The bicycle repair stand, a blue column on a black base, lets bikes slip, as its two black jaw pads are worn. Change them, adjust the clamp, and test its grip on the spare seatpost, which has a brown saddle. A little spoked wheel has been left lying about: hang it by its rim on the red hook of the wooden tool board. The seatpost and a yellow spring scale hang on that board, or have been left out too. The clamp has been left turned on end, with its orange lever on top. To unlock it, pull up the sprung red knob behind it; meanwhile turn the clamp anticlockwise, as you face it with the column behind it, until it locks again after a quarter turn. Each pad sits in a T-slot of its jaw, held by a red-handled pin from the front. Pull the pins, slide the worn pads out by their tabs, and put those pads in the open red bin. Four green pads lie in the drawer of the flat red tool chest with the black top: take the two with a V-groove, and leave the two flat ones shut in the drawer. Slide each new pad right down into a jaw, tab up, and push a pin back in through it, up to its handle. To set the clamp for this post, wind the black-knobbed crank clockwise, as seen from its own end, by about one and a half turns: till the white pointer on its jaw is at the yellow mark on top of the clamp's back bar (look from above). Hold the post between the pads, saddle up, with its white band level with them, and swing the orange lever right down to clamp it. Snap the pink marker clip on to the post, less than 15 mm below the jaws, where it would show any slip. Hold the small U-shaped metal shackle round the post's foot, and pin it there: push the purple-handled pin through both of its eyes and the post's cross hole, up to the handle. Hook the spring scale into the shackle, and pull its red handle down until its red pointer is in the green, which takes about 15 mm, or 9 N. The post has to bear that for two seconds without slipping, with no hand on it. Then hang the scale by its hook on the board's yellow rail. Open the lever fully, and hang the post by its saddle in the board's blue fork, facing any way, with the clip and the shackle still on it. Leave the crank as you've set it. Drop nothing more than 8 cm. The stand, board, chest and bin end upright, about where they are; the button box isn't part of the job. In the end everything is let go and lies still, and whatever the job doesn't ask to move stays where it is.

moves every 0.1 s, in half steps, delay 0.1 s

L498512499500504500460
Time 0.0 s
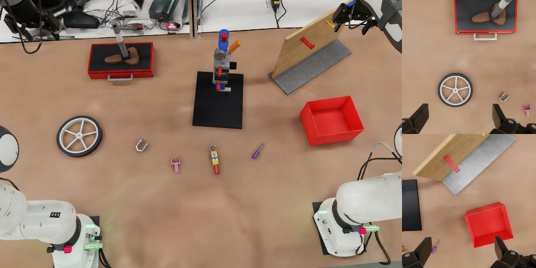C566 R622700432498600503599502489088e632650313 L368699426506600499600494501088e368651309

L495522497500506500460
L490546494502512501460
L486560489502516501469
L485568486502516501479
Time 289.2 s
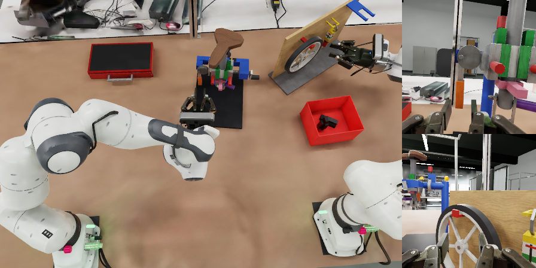C566 R636761466403491524525494597046e691703349 L496753413508499600599492492031e408671327

R454468461503500507500 L496508500
R453470462502500504500 L495506501
R448470466501500503500 L496502502
R445472467 Le491504511
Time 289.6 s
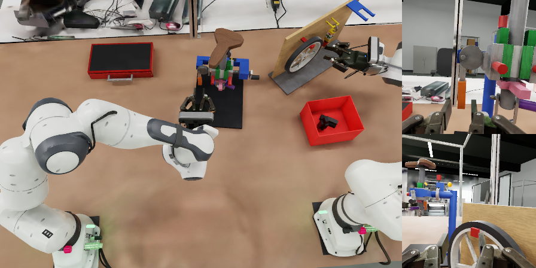C566 R626755458403486522523493597046e691696345 L496754413508499600599493492031e407670327

R445474467499500502500 Le491504511
R445474467
R447474468499500502500
R445474467 L502500497
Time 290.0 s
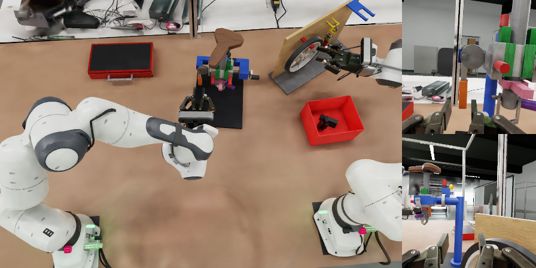C566 R615749452403485521522493597046e688688342 L495754413507500600599493493031e406671329

R444472469499500502500
R444474469
R447476468
R447476468497500501500
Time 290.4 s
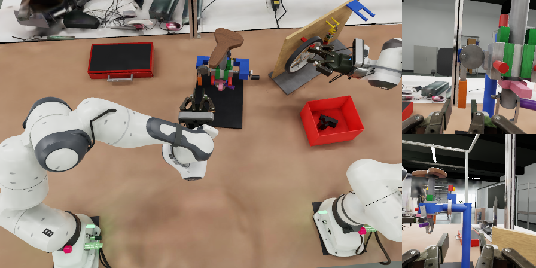C566 R603743445403483520521494598046e684681338 L495754413507499600599493493031e407671329

R445472467
R444474469
R444476469
R444476469498500499500 Le492504509
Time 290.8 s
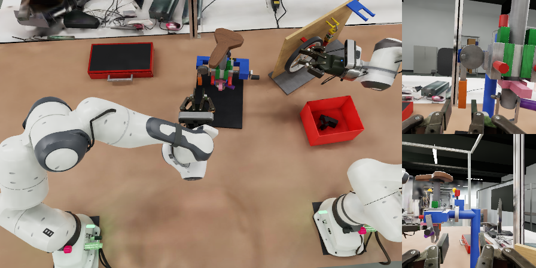C566 R591737439403483519520495598046e679674335 L495754413508499600599493492031e406671329

R445478472 Le491504511
R444480473498502499500
R443480475497504498500
R441480474498504496500e451460477 L504498498
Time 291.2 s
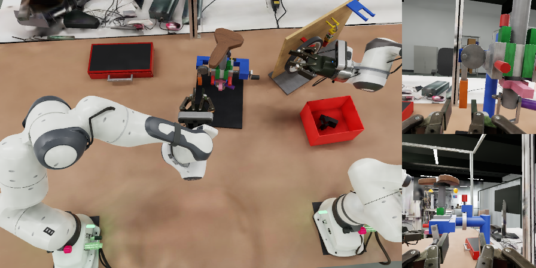C566 R579731433403483519520496598046e673667332 L495754413508499600599493492031e406671330

R442480477498504496500e443458475
R441482478496506495500
R441484478496506495500
R440486480497506493500
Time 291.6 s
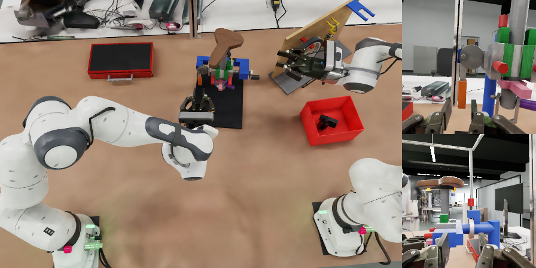C566 R566727429403486521522497598046e662659327 L495754413508499600599493492031e406671330

R439486482497506493500
R440486483495508492500
R440486483495508492500
R439486482495506492500
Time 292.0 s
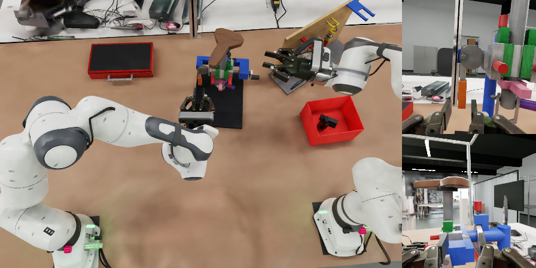C566 R553722425404490525525498597046e651654321 L495754413508499600599493492031e405671330

R440486483497506493500 Le492504509
R442486484497508493500 Le491504511
R446488484497508493500
R453492486497506493500
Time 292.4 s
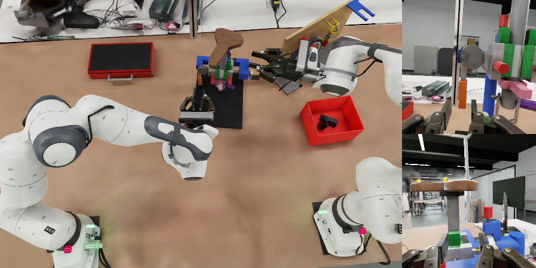C566 R540718422404495529529499596046e650653318 L495754413507500600600493493031e405672331

R466494491498504496500
R484500495
R486502496499502497500
R484502495
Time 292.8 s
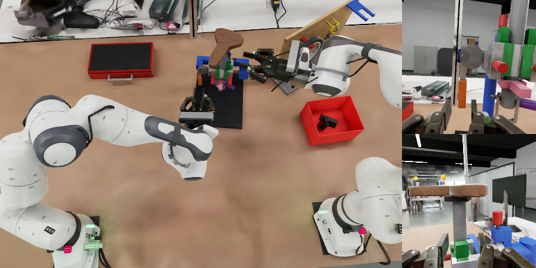C566 R533716420405497531531500595046e649652317 L495754413508499600599493492031e405672331

R479500492498502496500
R484504495498504496500e485494491
R489504498e483494490
R489506496
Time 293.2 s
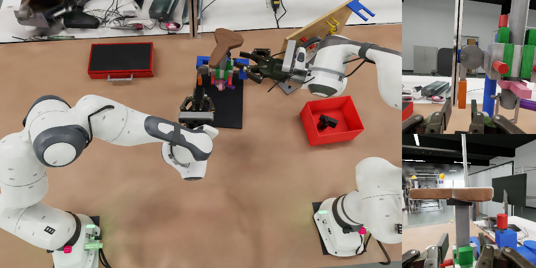C566 R529715419405498532532500595046e648652317 L495754413508499600599493492031e405672331

R487504495498502496500
R489502498
R494504499 Le493504508
R499506497 Le493504508
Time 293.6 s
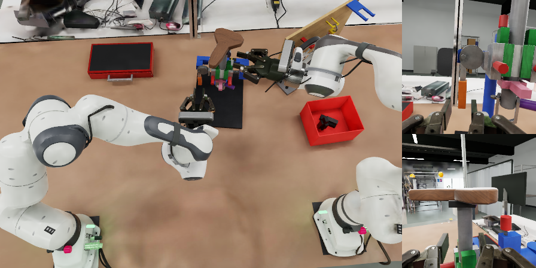C566 R527714418405499533533500595046e646651316 L495754413508499600599493492031e405672332

R503508499
R503508499
R503508499
R503508499
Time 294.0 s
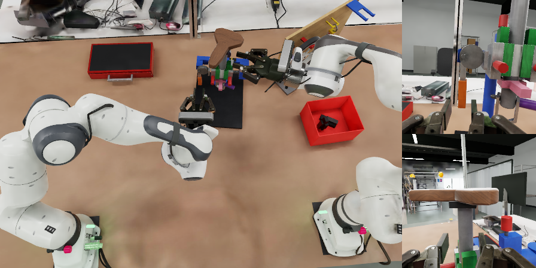C566 R527714418406499533533500594046e646651316 L495754413508499600599493492031e404672332

R501504498
hold
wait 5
R490502505
R479502508
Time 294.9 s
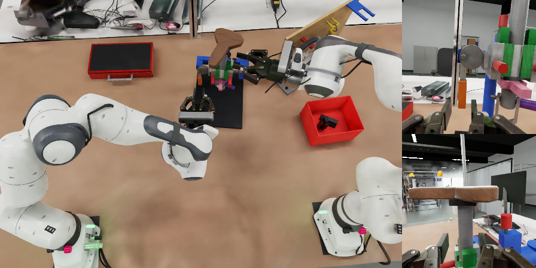C566 R527715418406500533533500594046e645651316 L495754413508499600599493492031e404672332

R464504513
R461504514501500498500
R473502514
R479500511
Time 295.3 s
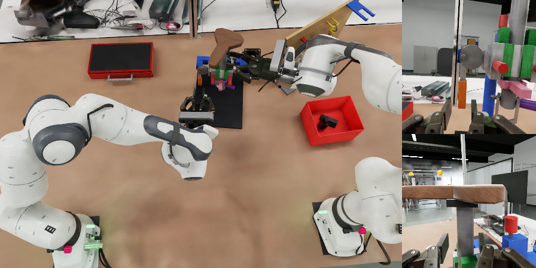C566 R520716420406501533533499594046e637651316 L495754413508499600599493492031e404672332

R485498510
R481500508
R488500504
R490500505
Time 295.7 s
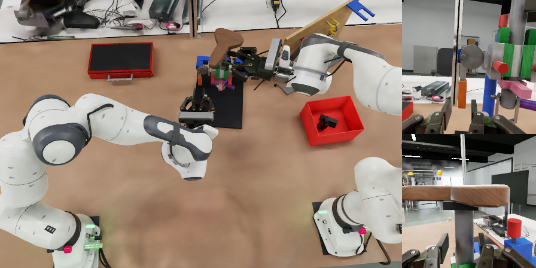C566 R517715421406501533533499594046e632650316 L495754413508499600599493492031e404672332

R490498505
R484500507
R483502506
R490500505500500500460
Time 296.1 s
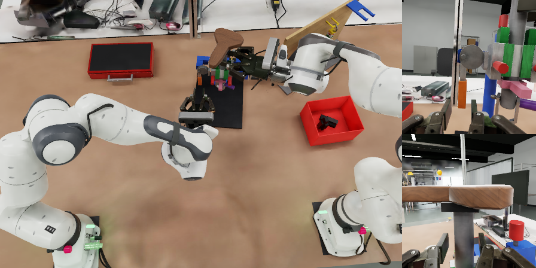C566 R515715422406501533533499594046e629650316 L495754413508499600599493492031e404672332

R496498502502500501460
R501498503501500503460
R500500500499498502467
R500500500500498500472
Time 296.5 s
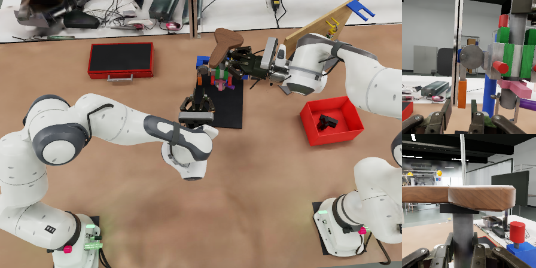C566 R514715423406500534534499594028e627651316 L495754413508499600599493492031e404672332

R500500500500500500473
R500500500500500500473
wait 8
L500500512499500502500
L501500522500500504500
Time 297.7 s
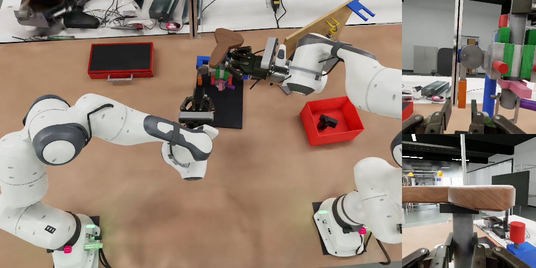C566 R514715423406500533533499594028e626651316 L495754413507500600600493493031e404672333

L502500536499502506500
L505502543499502506500
L505504538
L507502532
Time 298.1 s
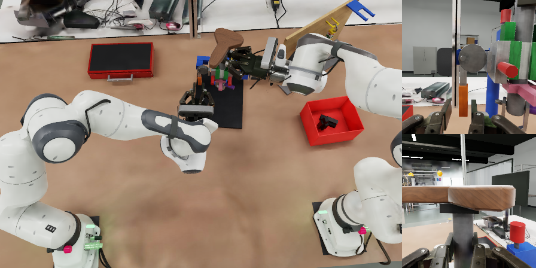C566 R514715423406500533533499594028e626651316 L495753420508501600600497492031e403673334

L506502525
L505502526
L506504517500500500469
L503504507500500500469
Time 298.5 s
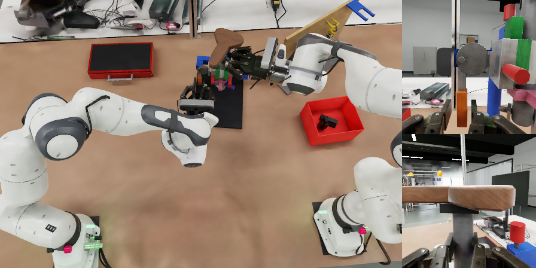C566 R514715423406500533533499594028e626651316 L496754425508501600600497492030e403674336

L504500498502500501473
L503498499502500501482
L500498500502500501485
L500498500502500501485
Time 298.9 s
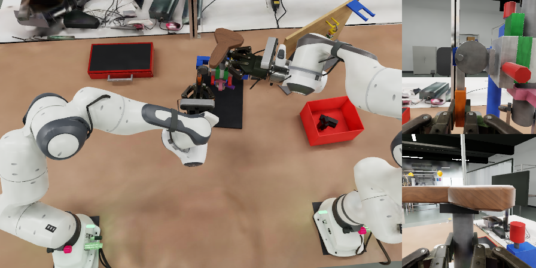C566 R514715423406500533533499594028e626651316 L496754425508501600600497492015e403675336

L500498500502500501485
hold
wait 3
L496500500501500510490
L490498501500500519490
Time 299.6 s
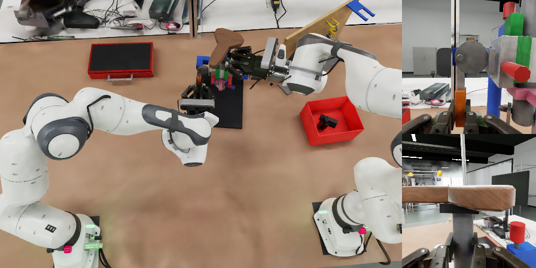C566 R514715423406500533533499594028e627651316 L496754425508500600600499492015e403675336

L483498501501500529490
L477496503502500536490
L476494502502500536490
L476494502502500536490
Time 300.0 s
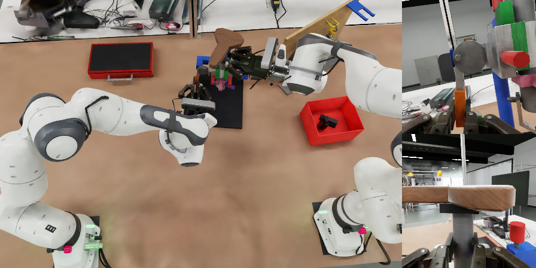C566 R514715423406500533533499594028e627651316 L492754426508500600597522493015e402673335

L476492502502500536490
L477490503502500536490
L478488501502500536490
L478486501501500538490
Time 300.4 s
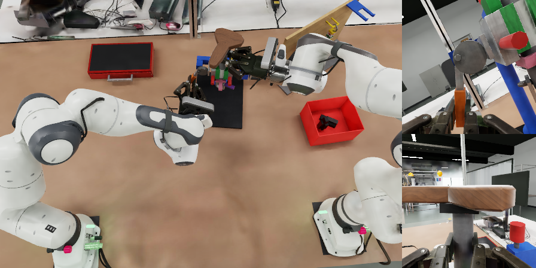C566 R514715423406500533533499594028e627651316 L487752426508500600587549493015e400670331

L480484502501500538490
L481484500502500536490
L483482501503500534490
L485482502502500536490
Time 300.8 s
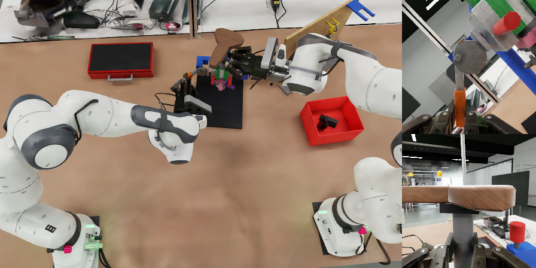C566 R514715423406500533533499594028e627651316 L483749426508500600570572495015e398666328

L486480501502500536490
L487480502502500536490
L490478501500500535490
L490478501500500535490
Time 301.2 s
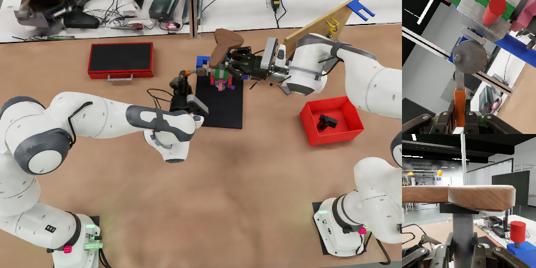C566 R514716422406500533533499594028e626651316 L480745427507500600547588497015e397663324

L493478500502502536490
L495476501502502536490
L497476501502500536490
L497476501502500536490
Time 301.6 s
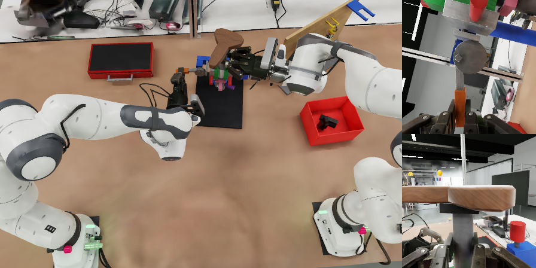C566 R514716423406500533533499594028e626651316 L478740427508500600520598499016e395660320

L500476500502500536490
L502476501500502535490
L504478500500500535490
L504478500502500536490
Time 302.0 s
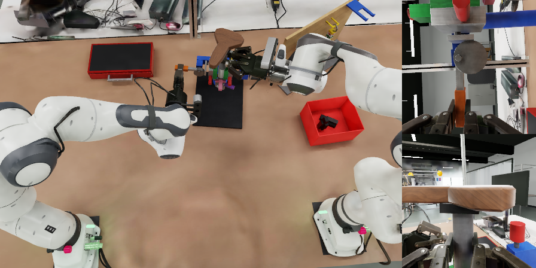C566 R514715423406500533533499594028e626651316 L478735427508500600491600501016e393657316

L507478500502500536490
L509478501500500535490
L510480499500500535490
L512480500500500535490
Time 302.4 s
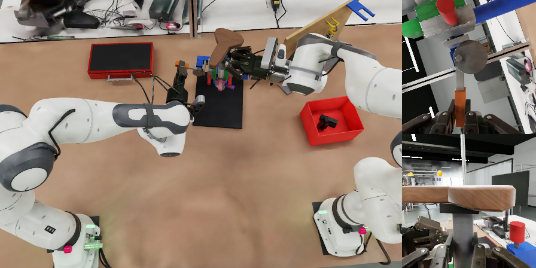C566 R514715423406500533533499594028e626651316 L479730427507500600464593503015e392656313

L513480501502502536490
L514482499501502538490
L509490501499500521490
L506494501
